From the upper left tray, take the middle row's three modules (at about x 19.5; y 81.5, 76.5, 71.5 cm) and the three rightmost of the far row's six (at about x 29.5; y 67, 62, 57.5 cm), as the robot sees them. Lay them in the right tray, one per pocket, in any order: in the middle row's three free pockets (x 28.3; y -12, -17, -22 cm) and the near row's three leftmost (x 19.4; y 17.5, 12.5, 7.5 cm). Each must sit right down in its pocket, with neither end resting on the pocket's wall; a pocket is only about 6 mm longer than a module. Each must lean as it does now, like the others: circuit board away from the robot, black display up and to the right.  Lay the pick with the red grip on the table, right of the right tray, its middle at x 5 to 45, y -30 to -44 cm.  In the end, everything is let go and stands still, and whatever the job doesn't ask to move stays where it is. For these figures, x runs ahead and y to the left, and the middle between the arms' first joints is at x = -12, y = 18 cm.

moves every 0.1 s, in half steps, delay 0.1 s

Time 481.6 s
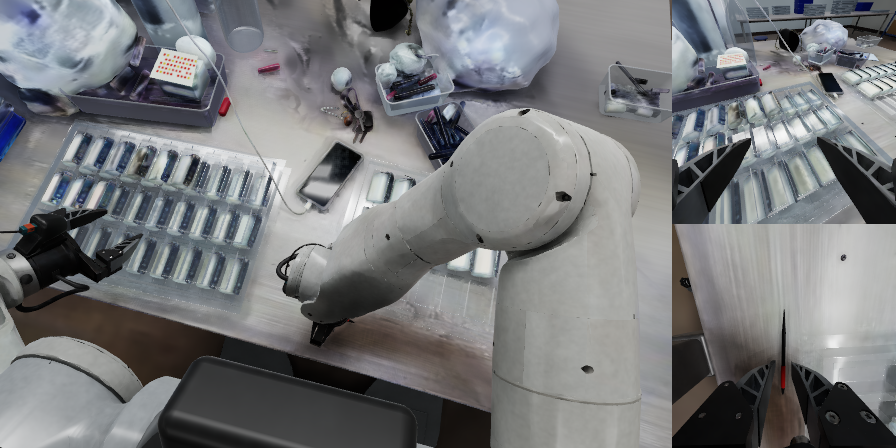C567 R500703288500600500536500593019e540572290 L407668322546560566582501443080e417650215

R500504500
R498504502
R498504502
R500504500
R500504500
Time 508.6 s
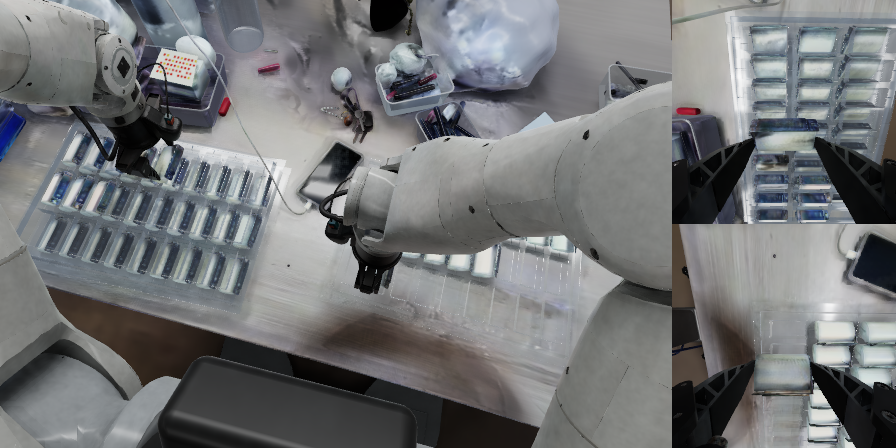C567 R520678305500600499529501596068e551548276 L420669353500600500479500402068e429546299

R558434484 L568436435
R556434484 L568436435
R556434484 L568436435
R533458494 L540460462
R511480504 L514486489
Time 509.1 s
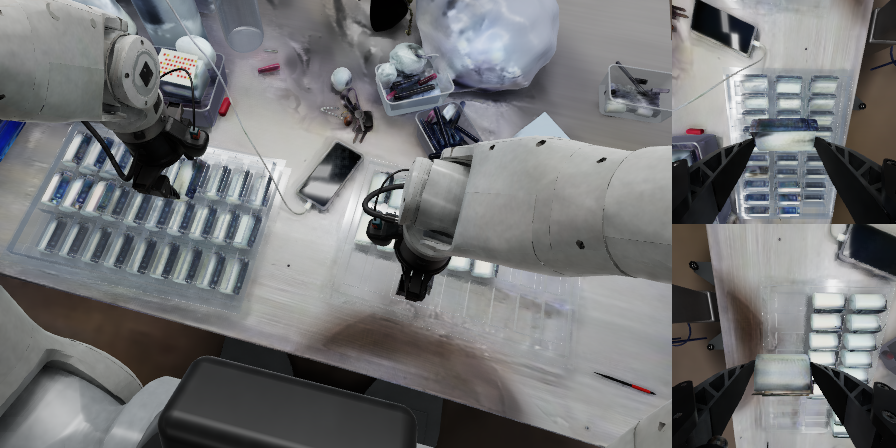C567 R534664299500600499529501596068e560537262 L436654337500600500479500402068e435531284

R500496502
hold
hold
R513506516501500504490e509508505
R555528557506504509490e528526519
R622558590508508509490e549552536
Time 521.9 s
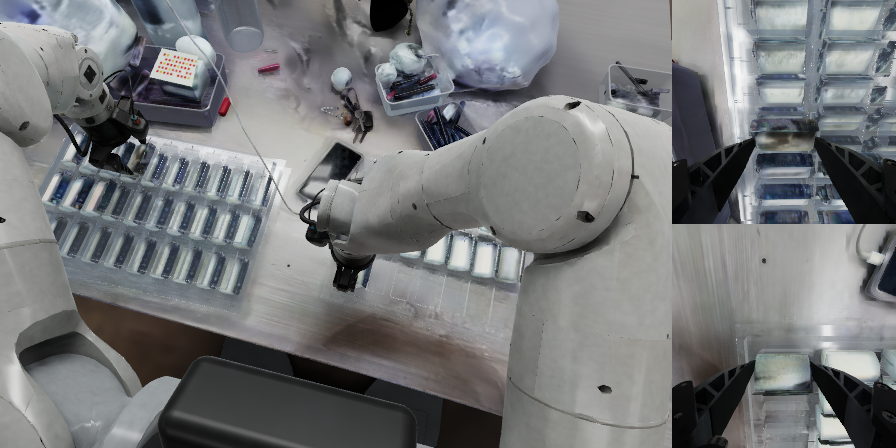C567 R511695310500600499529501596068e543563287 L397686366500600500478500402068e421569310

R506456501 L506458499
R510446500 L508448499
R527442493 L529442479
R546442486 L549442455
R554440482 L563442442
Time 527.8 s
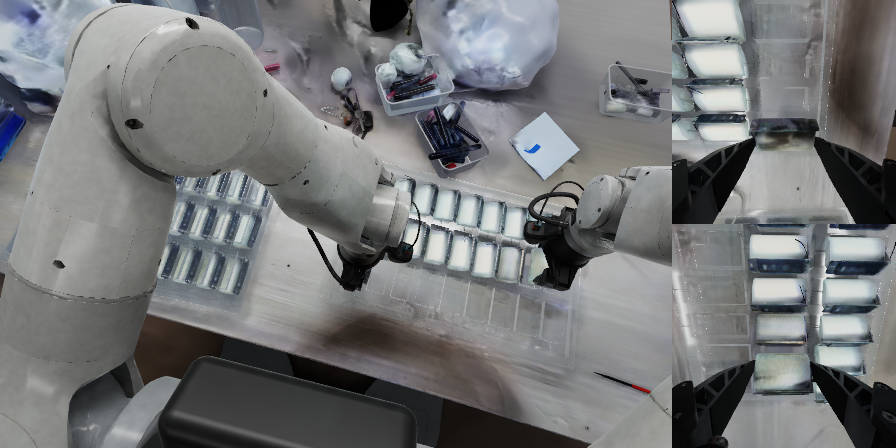C567 R600691308500600500529500596068e583560268 L510691310499600501471500404068e471559303

R498528500 L498528500
R498520498 L498518500
R498516498 L496514501
R496514503 L496516503
R494516501 L494518501e490518514
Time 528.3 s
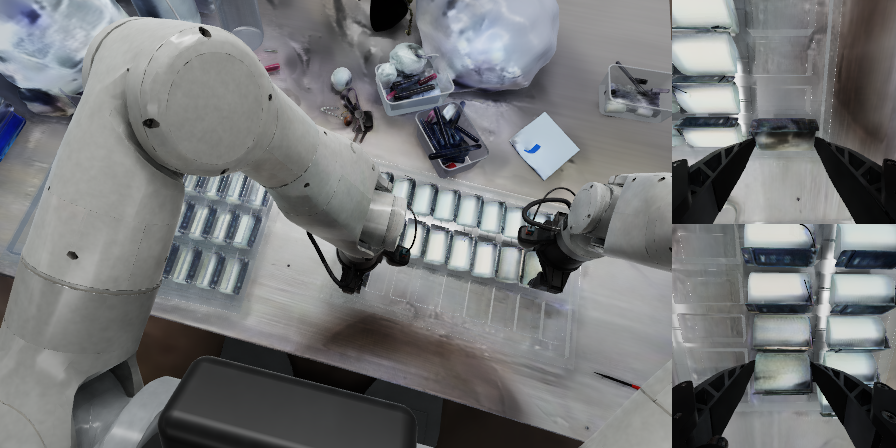C567 R599696308500600500529500596068e583564270 L510696310500600500472500404068e471563305

R494514501 L496516501e488518512
R496508501500500500514 L496508499498500500514
R496504501500500500513 L496504501500500500513
R496500503500500500509 L498502502500498500509
hold
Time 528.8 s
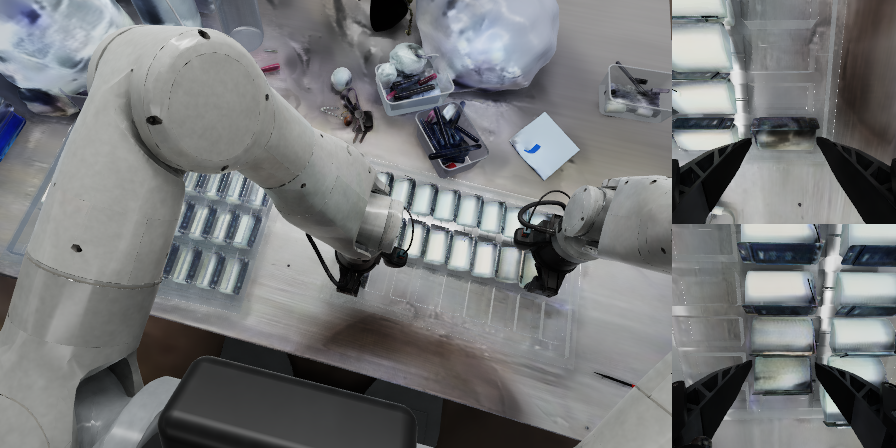C567 R599698308500600500529500596078e583565271 L509698310500600500471500404079e470566307

hold
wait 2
R500488500 L498488500
R500476500 L498476500
R500458500 L502458500
R500448502 L502448500
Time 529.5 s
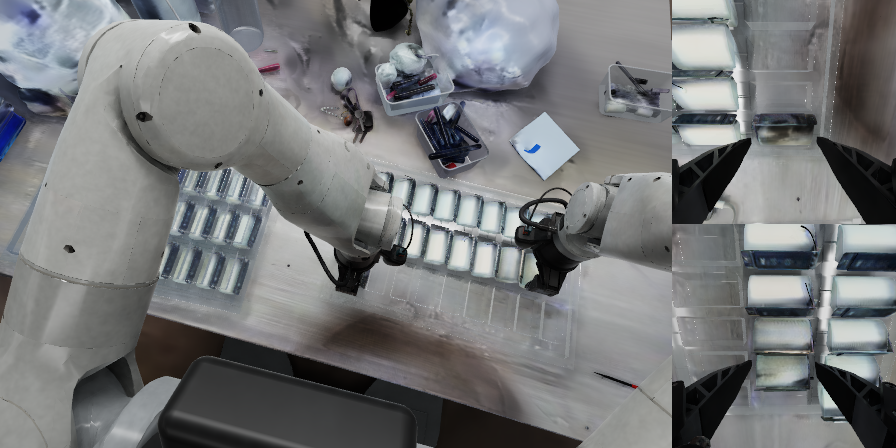C567 R598695308500600500529500596079e582563270 L509695310499600500472500404079e468563306

R478440500 L465440506
R452436494 L425436513
R438432493 L405434517
R438432495 L407434514
R440432494 L407434514
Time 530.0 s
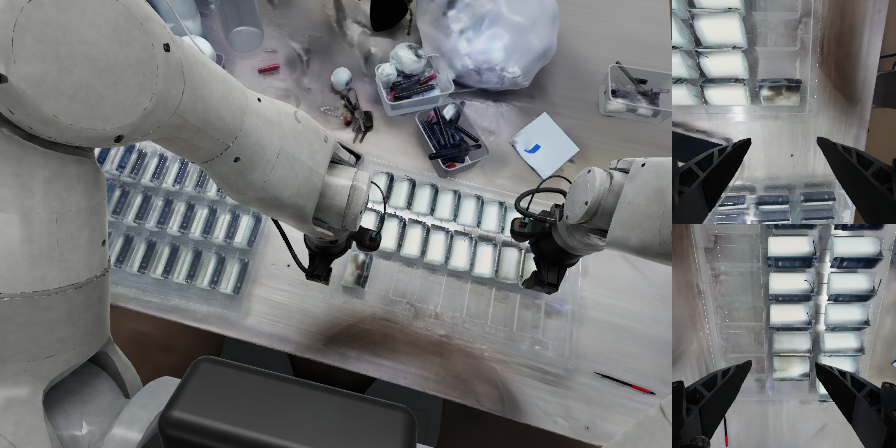C567 R589681306500600499530501595079e578551264 L494680312500600499472499404079e455549302

R440432492 L405434515
R440432492 L405434517
R442434492 L407434516
R442434492 L407434516
R442434492 L407434516
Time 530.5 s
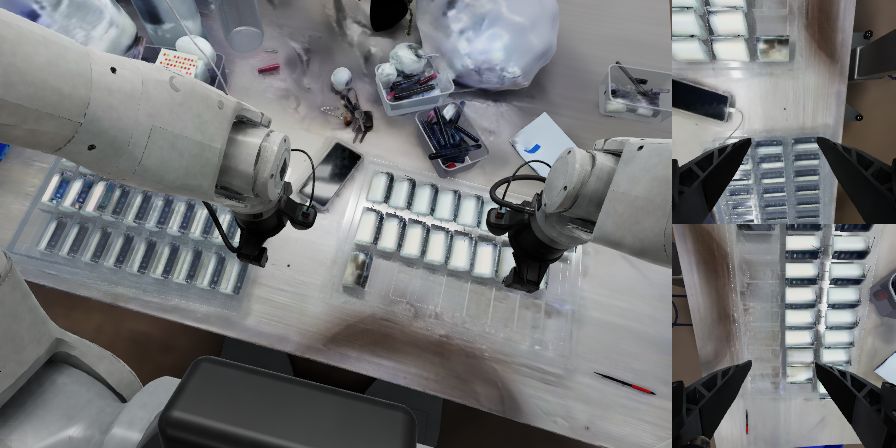C567 R574666303500600499530501595079e571539257 L470665315499600499471499404079e435536290

R465458498 L445458512
R490484502 L483484507
hold
hold
hold
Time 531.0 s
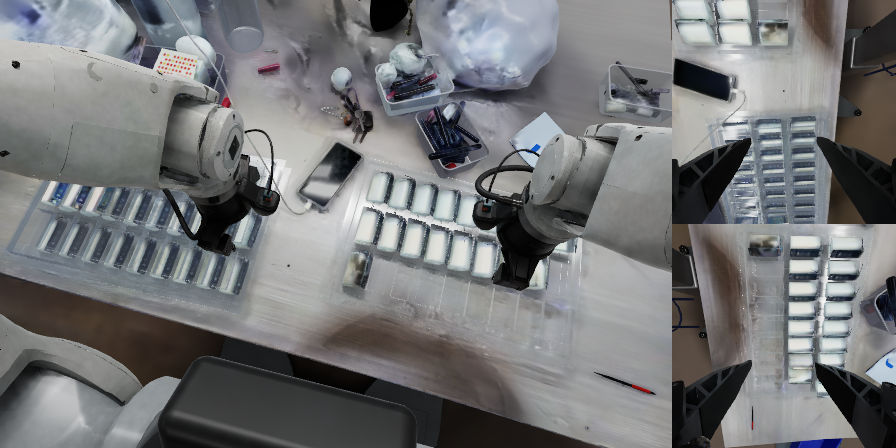C567 R568659303500600500529500596079e568534252 L461658317500600500472500404079e427532282

L500502510502500498500e496502503
L492506538503498491500e488510512
L475514578503494485500e478522524
L446524607505490485500e470534536
L406534622508488486500e461544541
L360546618508488490500e455552543
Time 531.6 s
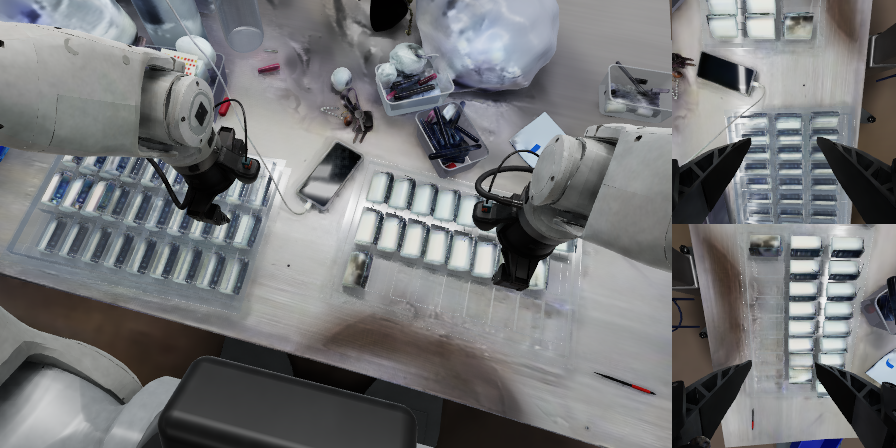C567 R568659303500600500529500596079e568534252 L454661334510599504475506403079e422537287

L314556600506490499500e454558541
L282562567501492506500e454562537
L268560531496494513500e455562530
L272552496493496517500e459558521
L298538473489500516500e466548516
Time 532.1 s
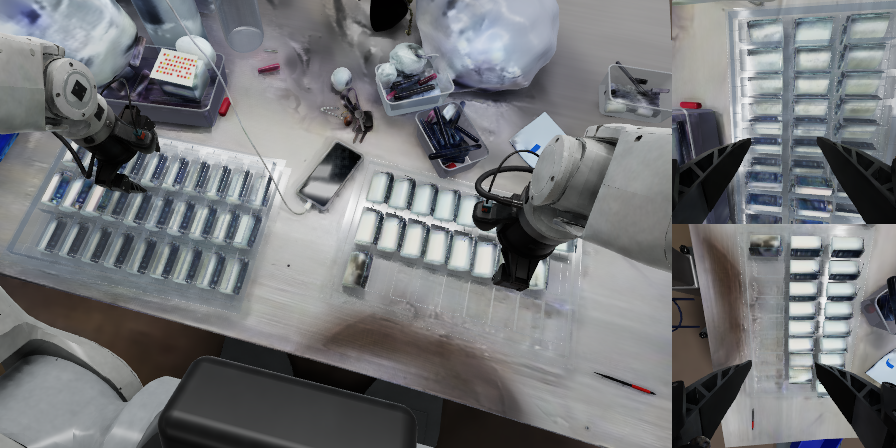C567 R568659303500600500529500596079e568534252 L406674351508599506479508403079e411550295

L342526465490500514500e473538511
L402514477494500511500e485524505
L462506490e494510503
L492500499
hold
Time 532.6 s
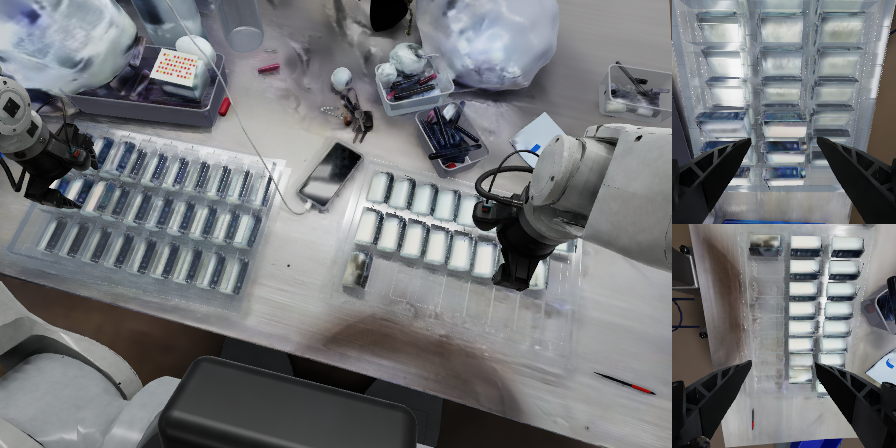C567 R568659303500600500529500596079e567534252 L379679346500600500478500402079e406557297

hold
hold
R490506510e496504511
R462522537504500497500e479514540
R418548565507500495500e459530576
R369576566505498495500e439550604
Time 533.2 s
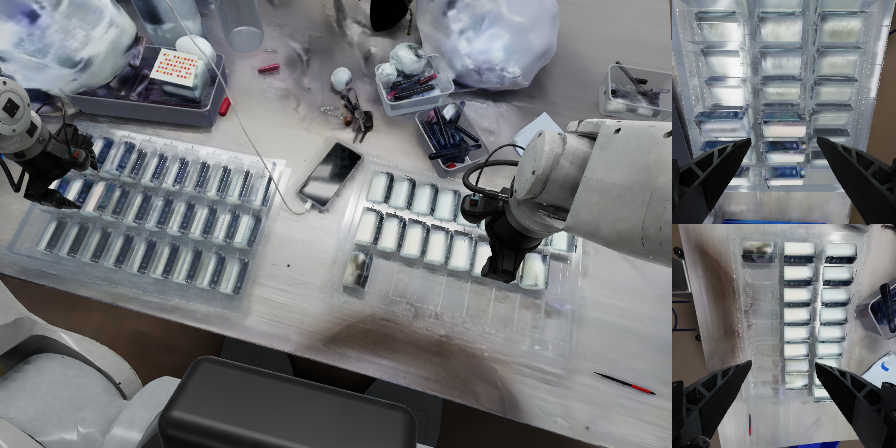C567 R563661308501600503531497595079e564537257 L379679346500600500478500402079e406557297

R327600543e427572614
R302612506494496501500e422586609
R302608470490496504500e425592592
R332588448487494504500e437580568
R390556452489496504500e458556540
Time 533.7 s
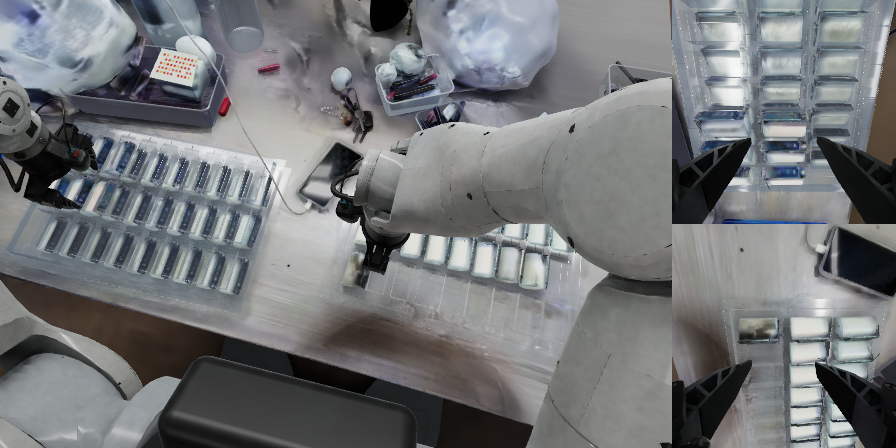C567 R520683314502600503531496595079e549552280 L379679346500600500478500402079e406557297

R453526476e481526518
R489508494
R496502503
R496500503
hold
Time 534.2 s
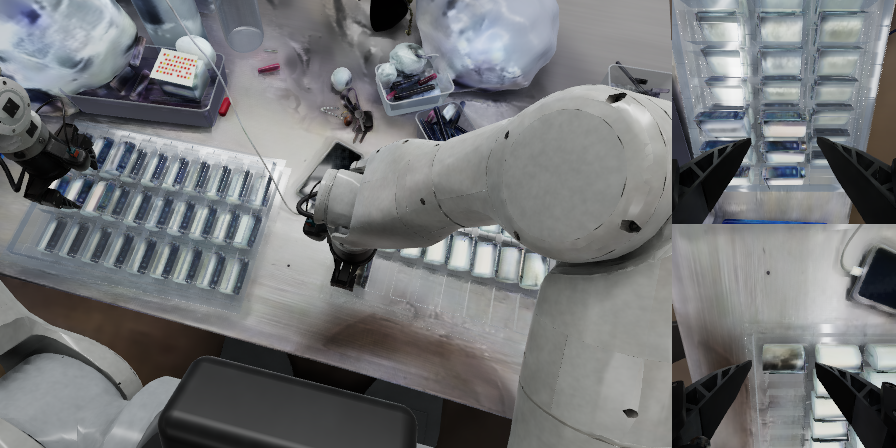C567 R510688310500600500530500596079e544558284 L379679346500600500478500402079e406557297

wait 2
R500512502 L500512500
R502524502 L498524502
R504530497 L498530500
R502530498 L498530498
R500530498 L498532498
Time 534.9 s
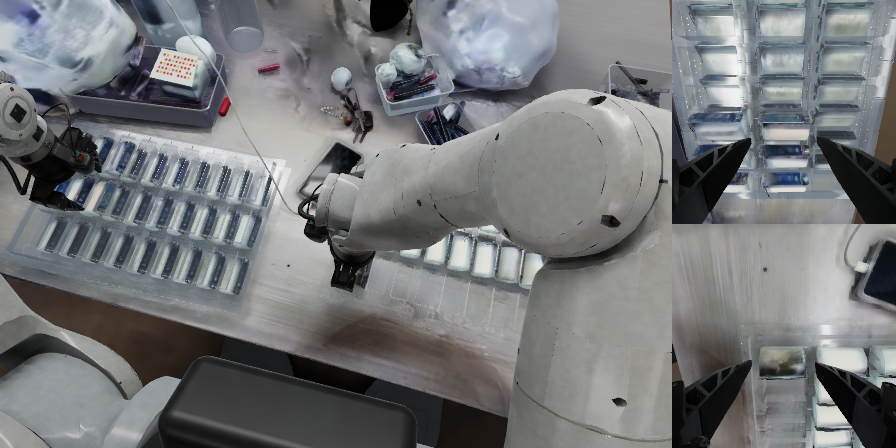C567 R510692310500600500530500595079e544561286 L379683346500600500478500402079e406560298

R500522498 L498524498
R500518498 L500520498
R500516500 L500518500
R502516500 L500516498
R502512500 L498512498
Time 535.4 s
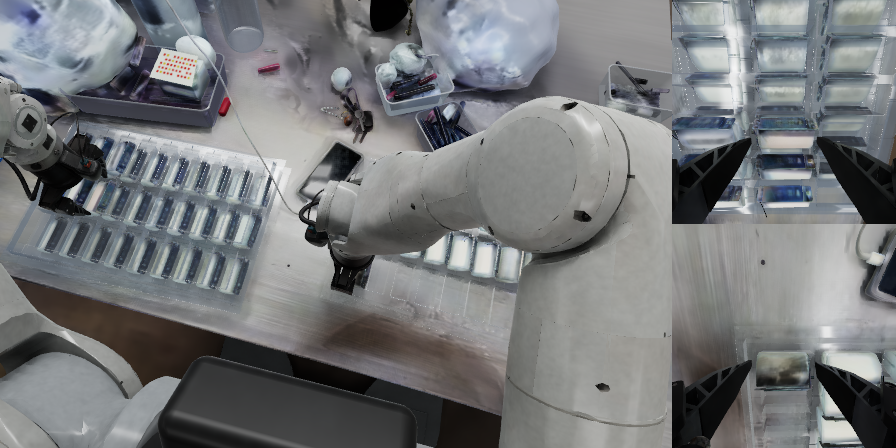C567 R510697310500600500530500595079e543565288 L379688346500600500478500402079e405563300

R500508500 L498508500
R500506500 L498506500
R500504500500498500477 L498504500500500500477
R500502502500498500477 L498502500500500500477
R500500500500500500486 L500502500500500500487
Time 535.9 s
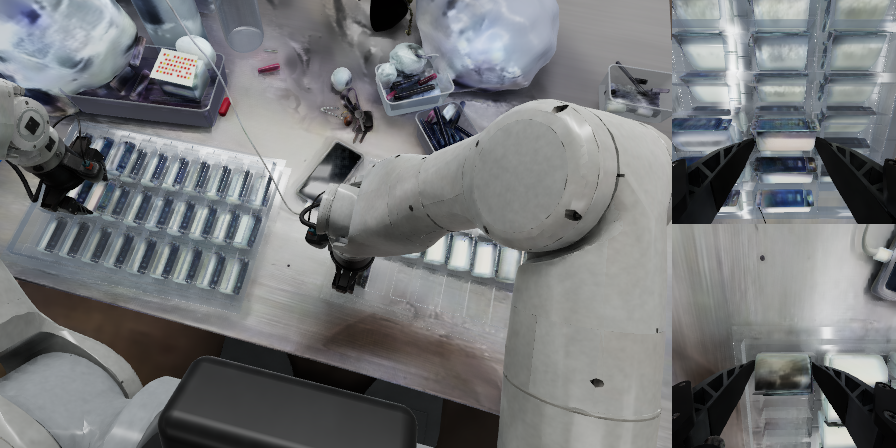C567 R510698310500600500530500596069e543566288 L379689346500600500478500403069e405564300

R500500500500500500489 L500502498500500500489
R500500500500500500489 L500502498500500500489
R500500500500500500489 L500502498500500500489
R500494500 L500496498
R502490500 L500492498
R504482499 L502484500
R504478499 L504478499
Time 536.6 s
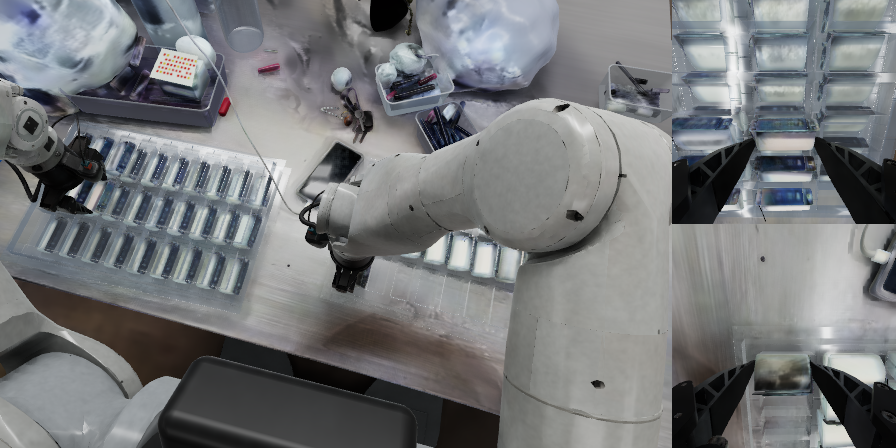C567 R510697310500600500529500596068e543565288 L379688346500600500478500403068e405564300

R504472501 L506472499
R506468499 L506470499
R508456501 L506458501
R510446500 L508448501
R528440495 L540440487
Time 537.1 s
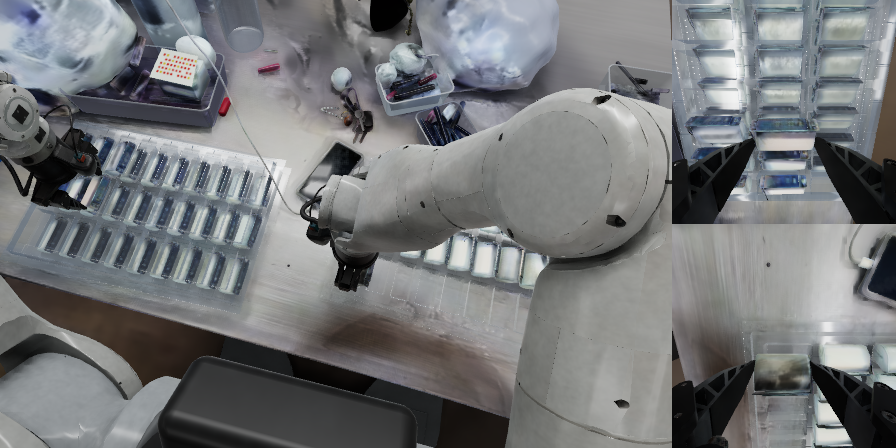C567 R511690309500600499529501596068e545559284 L380681345500600500478500403068e407557297

R545438488 L572440471
R554436484 L587438466
R554436484e552446448 L585440465
R554436484 L583440465
R552436485 L583440463
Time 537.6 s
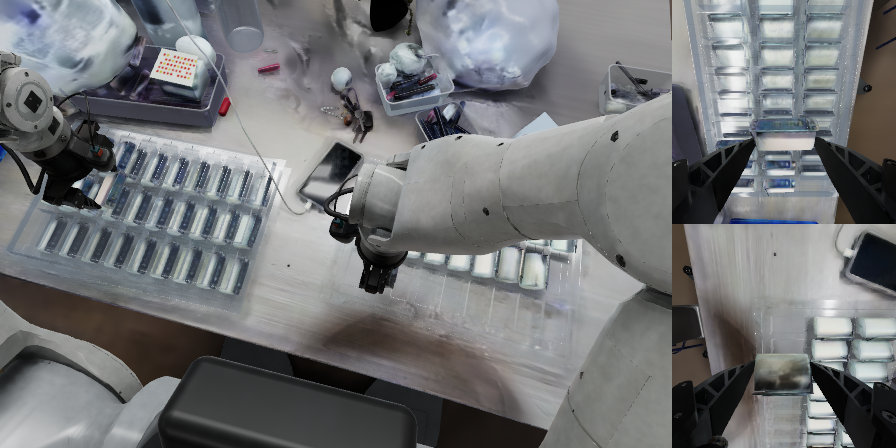C567 R522676304501600499529501596068e553547274 L398666338500600500478500402068e415542289

R552436485 L585438465
R552436485 L585440465
R550436485 L585440465
R550436485 L585440465
R550436485 L586440467
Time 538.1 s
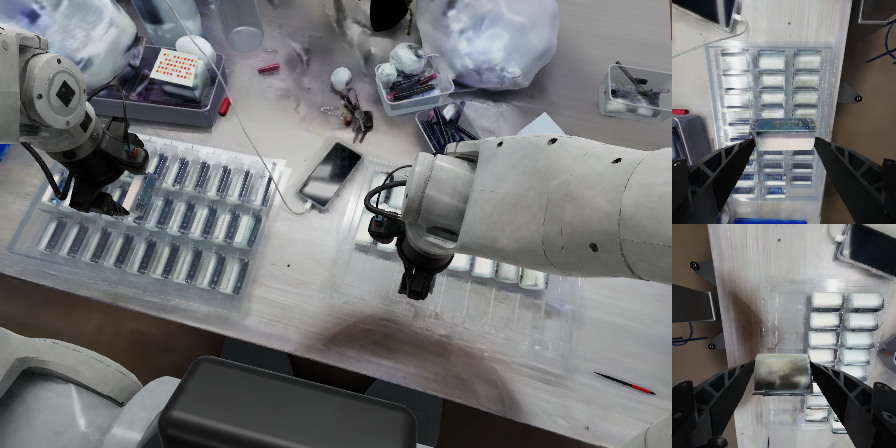C567 R535661299501600498529501596068e562536259 L419652329500600500478500402068e425529276

R550436485 L586440467
R528458495 L549464481
R507482503 L515486495
L500498498
hold
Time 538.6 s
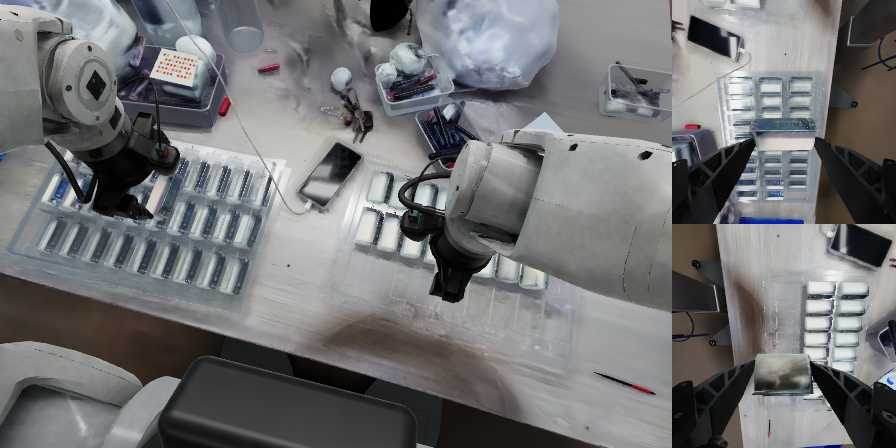C567 R543652296501600500530500596068e567532248 L432643324500600500478500403068e432524266

hold
R506504511503500504490e509504503
R530518543506502509490e521518517
R571540579508506513490e537536536
R620564591510508510490e549556550
R669590572507508507490e558570553
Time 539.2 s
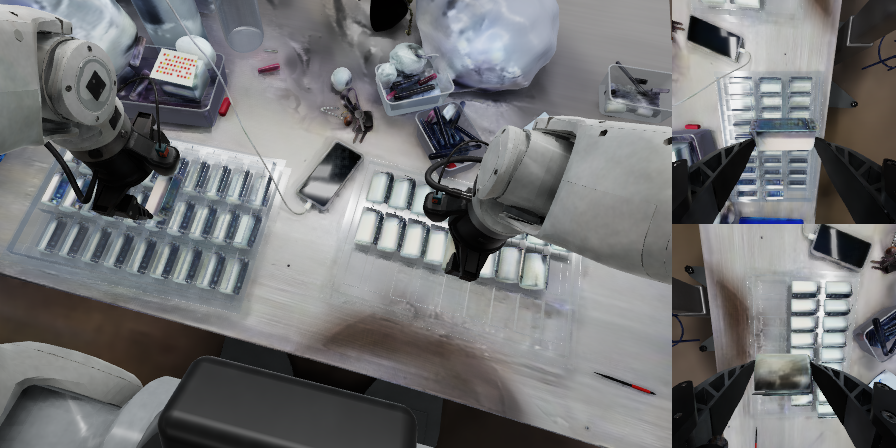C567 R552656308494600505530497595068e571536251 L432643324500600500478500403068e432524266

R705608533500506500490e560580550
R721614485493504493490e556584543
R708606449488500490490e549580534
R669584432484498489490e538566522
R606552445488498492490e522542512
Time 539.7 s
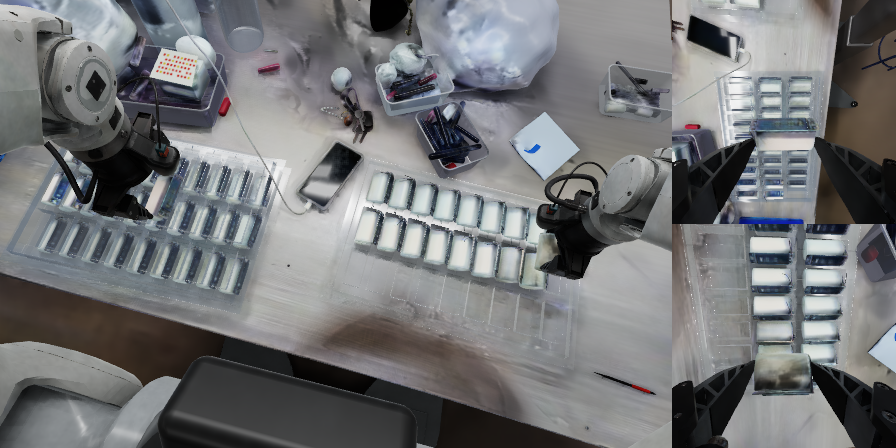C567 R602680309498600504530497595068e584553261 L432643324500600500478500403068e432524266

R544524474e509518505
R511506494
hold
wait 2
L503502508e503502506
L519506529505500505490e518504519
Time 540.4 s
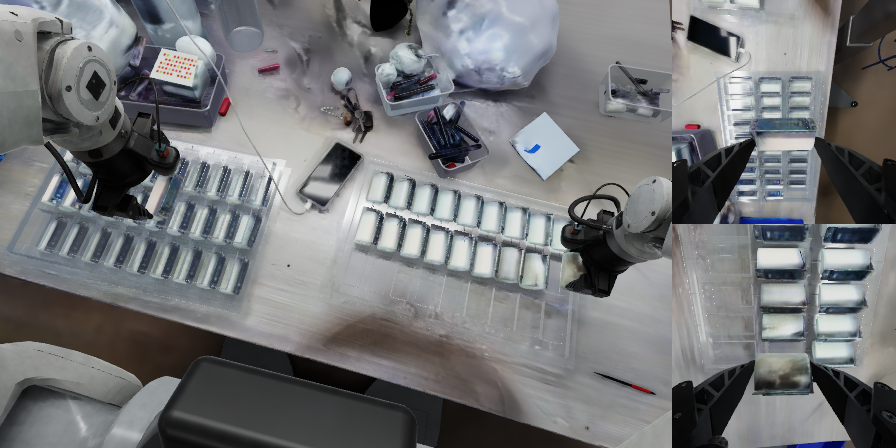C567 R611684304500600500530500596068e586557262 L432643324500600500478500403068e433524267

L543512557512502510490e535508538
L574524576514504512490e553516558
L608538583516506511490e567528571
L645558574516510507490e579540581
L677578550511512504490e586554584
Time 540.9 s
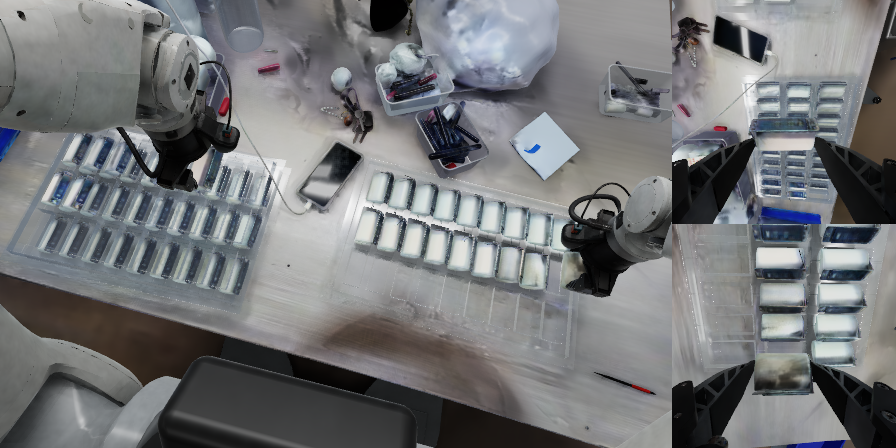C567 R611684304500600500530500596068e586557262 L449648341491599513477510403068e444528278

L703596513506512501490e590570584
L722608469501510496490e590582575
L724612422492508491490e587590566
L711606384486506488490e578594553
L688588359482504489490e570592540
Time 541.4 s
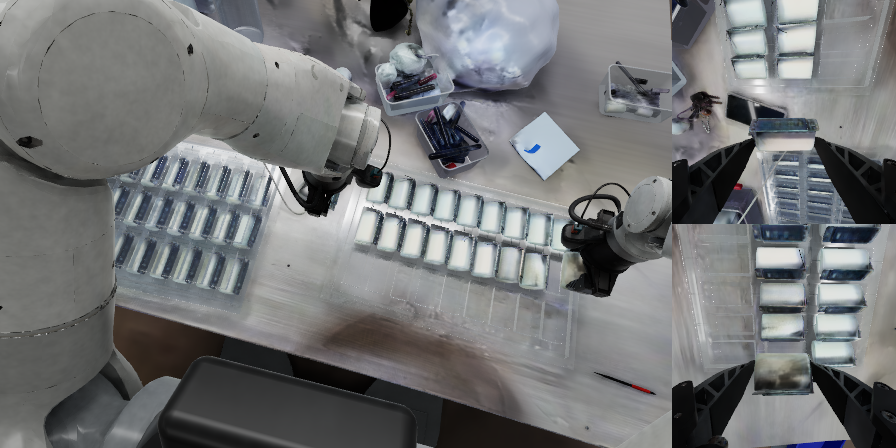C567 R611684304500600500530500596068e586557262 L500671336494598517471514405068e465546295

L660568348478502492490e560586528
L627548358478500492490e548574518
L592530386483500493490e534556510
L553514432489500496490e519534505
L523504472e509516503
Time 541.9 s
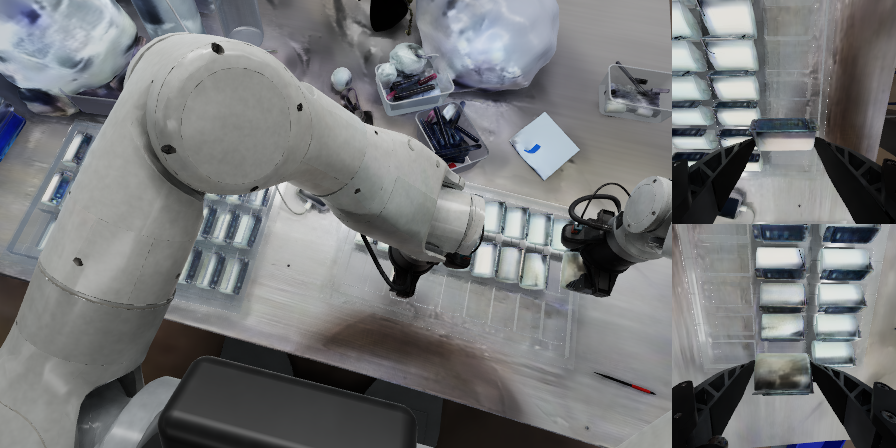C567 R611684304500600500530500596068e586557262 L532684305500600501471501404068e478563301

L505500495
hold
hold
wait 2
R500512500 L502512502
R500524502 L502524502
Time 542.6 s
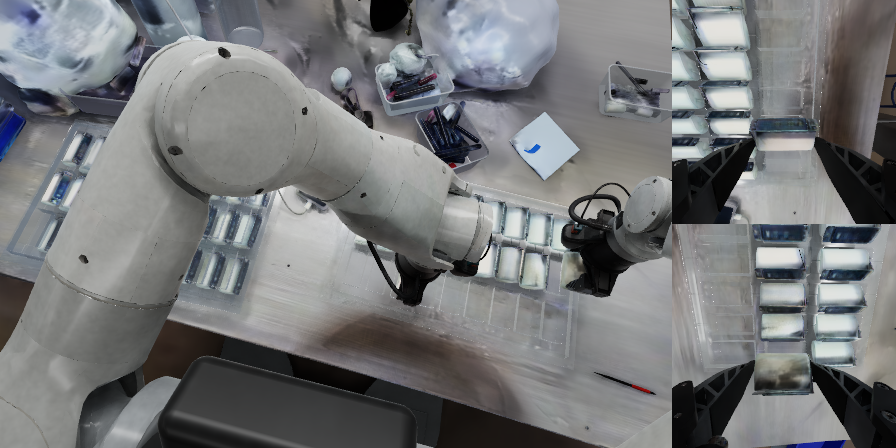C567 R611685304500600500530500596068e586558263 L533685303500600500472500404068e479565302

R500526498 L500528502
R500526498 L500528500
R500528498 L500528500
R500526498 L500526500
R497526496 L498528502
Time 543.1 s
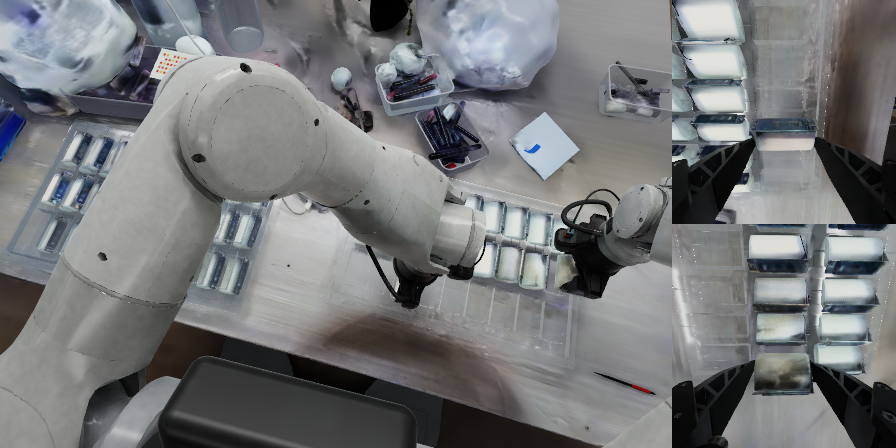C567 R611691305500600501529499596068e587562265 L533691303500600500472500404068e480569302

R496528501 L498530502
R498520498 L498520500
R498516498 L498514500
R496516501 L498514502
R494516501 L496516503
